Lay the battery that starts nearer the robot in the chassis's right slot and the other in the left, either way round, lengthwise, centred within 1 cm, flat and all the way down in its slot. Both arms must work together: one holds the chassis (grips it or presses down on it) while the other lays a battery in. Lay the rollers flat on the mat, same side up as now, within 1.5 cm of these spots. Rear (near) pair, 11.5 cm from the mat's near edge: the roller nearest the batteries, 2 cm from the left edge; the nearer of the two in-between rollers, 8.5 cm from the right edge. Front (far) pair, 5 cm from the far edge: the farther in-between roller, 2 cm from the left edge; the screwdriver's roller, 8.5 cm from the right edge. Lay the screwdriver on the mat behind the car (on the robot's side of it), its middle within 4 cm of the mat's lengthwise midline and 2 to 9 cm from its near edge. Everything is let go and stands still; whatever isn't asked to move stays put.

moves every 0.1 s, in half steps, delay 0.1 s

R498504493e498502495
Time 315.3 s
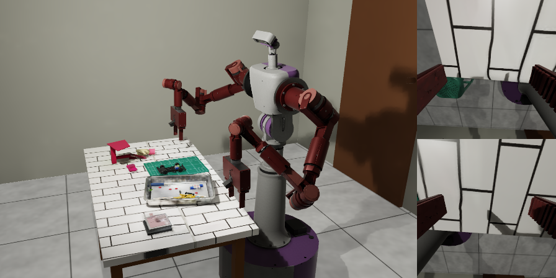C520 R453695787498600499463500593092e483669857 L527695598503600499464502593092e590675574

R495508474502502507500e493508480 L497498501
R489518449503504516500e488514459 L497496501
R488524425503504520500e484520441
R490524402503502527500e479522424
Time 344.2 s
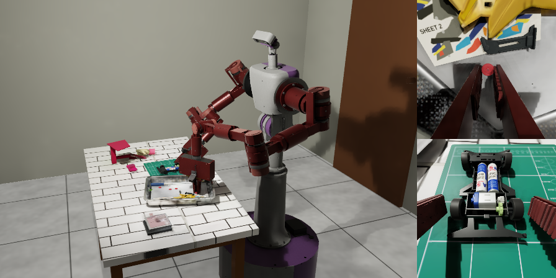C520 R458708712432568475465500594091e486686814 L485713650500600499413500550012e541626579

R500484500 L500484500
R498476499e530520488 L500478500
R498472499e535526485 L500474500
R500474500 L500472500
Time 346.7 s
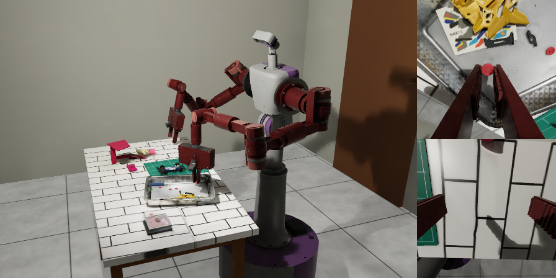C520 R445694778481598494465499594091e486679843 L485699649500600499413500549012e540619578

R502490522e501494513
R500500504
hold
hold
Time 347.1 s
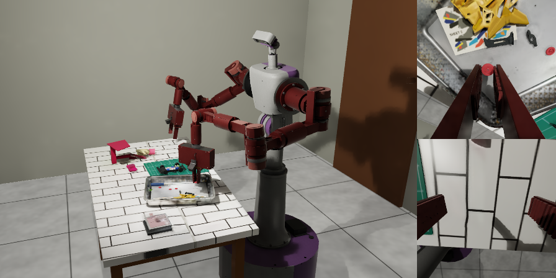C520 R445691783484598493465500594091e487678847 L485699649500600499413500549012e540619578

hold
L499500504500504500500e496500505
L492500516500512500500e488502515
L484502530500524500500e479504528
L479504545500534500500e470506540
L476504559500542500500e463506552
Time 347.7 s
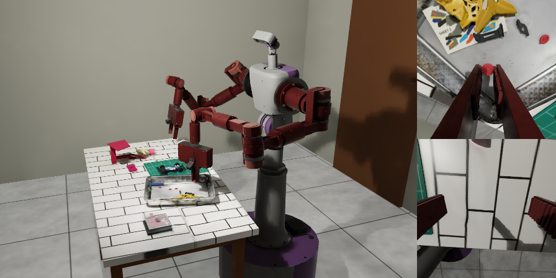C520 R445691783484598493465500594091e487678847 L483699654500600499421500561012e537619582

L474504574500550500500e459508564
L476504581498554499500e459510570
L478504586500556500500e460510577
L479504590500558500500e465510577
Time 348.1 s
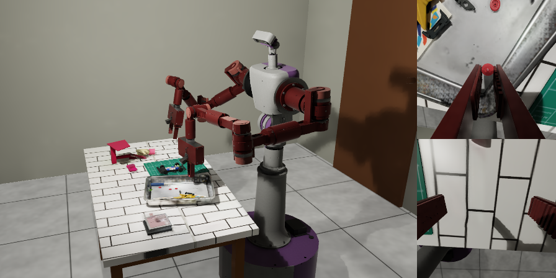C520 R445691783484598493465500594091e487678847 L477700669500600499450501587012e529621596

L485502592500558500500e468510580
L492502591500554500500e473508577
L496502584500550500500e479508573
L499502577500544500500e484508565
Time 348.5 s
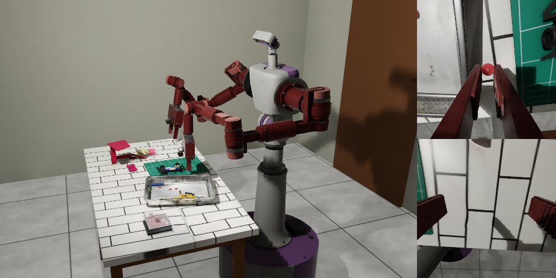C520 R445691783484598493465500594091e487678847 L474700688499600499491501600012e522623612

L500502564500536500500e489506553
L501500549500528500500e493504542
L502500529500516500500e496502522
L500500511e500502506
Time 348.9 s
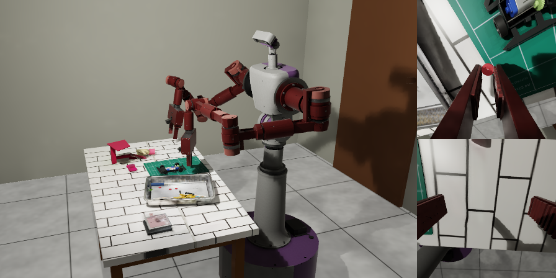C520 R445691783484598493465500594091e487678847 L474701700499600499515501599012e520624622

hold
hold
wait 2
L502512501
L502524501
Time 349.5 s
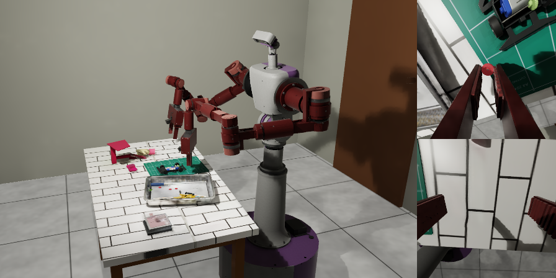C520 R445691783484598493465500594091e487678847 L474701701499600499517501599012e520625624

L501528503
L501528503
L502528501
L502528501
